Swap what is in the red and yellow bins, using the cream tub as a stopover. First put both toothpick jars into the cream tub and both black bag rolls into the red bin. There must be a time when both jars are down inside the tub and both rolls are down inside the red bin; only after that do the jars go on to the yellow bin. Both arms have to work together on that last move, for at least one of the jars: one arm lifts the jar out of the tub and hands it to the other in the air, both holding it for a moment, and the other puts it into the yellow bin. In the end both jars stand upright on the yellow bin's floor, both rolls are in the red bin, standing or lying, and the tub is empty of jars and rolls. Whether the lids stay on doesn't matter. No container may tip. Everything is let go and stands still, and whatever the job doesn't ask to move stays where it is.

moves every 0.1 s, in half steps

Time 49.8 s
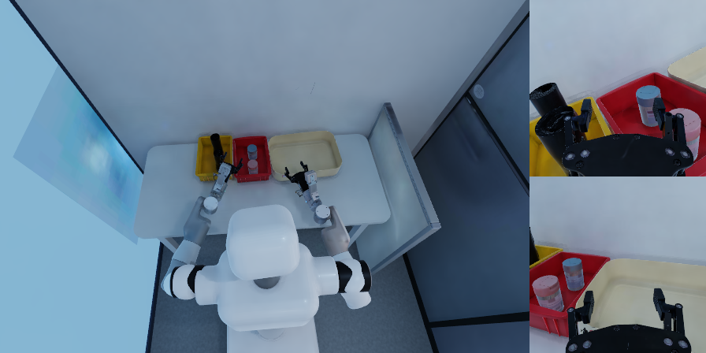C559 R530768424462499593593497538071e578770286 L462765434533497594592523468070e415767296

R478506516492500497500 L492492499494494497500
R454510531485500494500 L486486500486490496500
R439504541485498494500 L482478500485488494500
R437502543485498494500 L480478500485486494500
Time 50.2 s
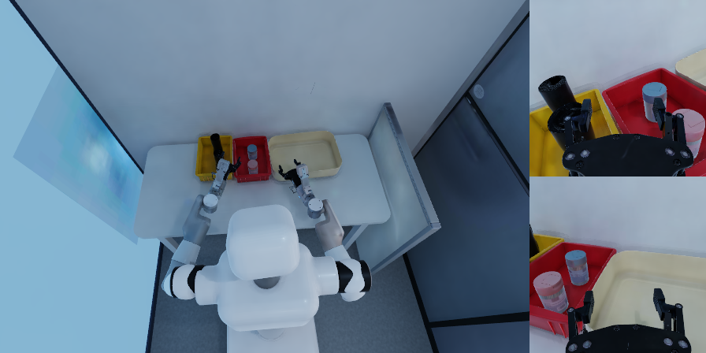C559 R522772429462512592592497538071e574770293 L458763435526506596595518473070e416767296

R441504542485500494500 L482480498485486494500
R439502541484500496500 L482482498487488494500
R439504543483500494500 L478486499485488492500
R441502542485498494500 L476488501485486494500
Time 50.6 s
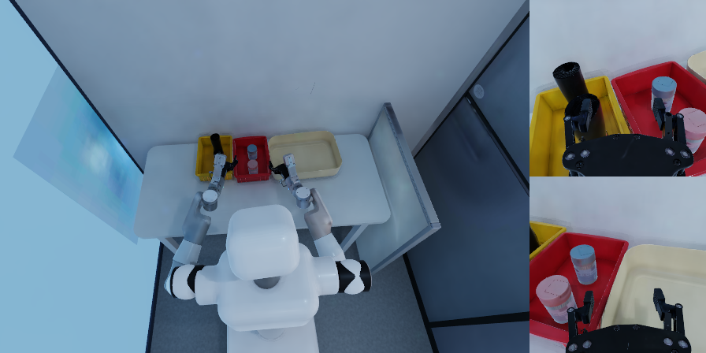C559 R510775437463525589592498539071e566770305 L454761434517517597597511481070e418768297

R439500543485498494500 L476486501487486494500
R438504545483500494500 L476490501487488492500
R439500543485500494500e470474573 L476492501487488494500
R439502541485498494500e474468573 L474492501487486494500
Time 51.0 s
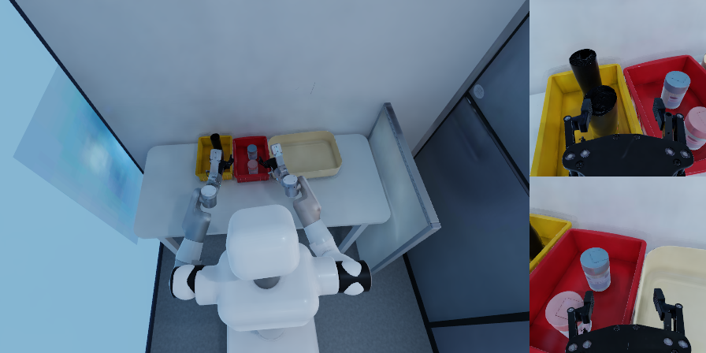C559 R499777445464538585592500539071e558766318 L449761434509528596599506489070e421768299

R445504542485498492500 L476492501487486494500
R447500538487500494500 L478492501487488494500
R461496526492500497500 L486490502493492495500
R467498520492498497500e491472539 L488490503494494495500
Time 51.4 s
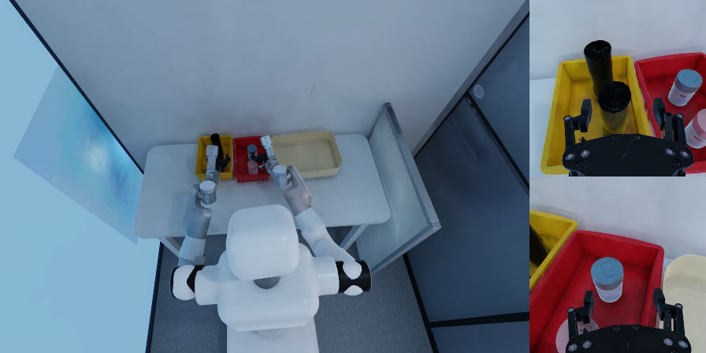C559 R490778451465547581592500539071e551760329 L445761434503536593600503496070e425769302

R474504517492498497500e497470540 L490496501494494497500
R482500520494500495500 L490494503496494498500
R484502516494500497500 L492496501496496498500
R481500512496500500500 L492496501496496498500
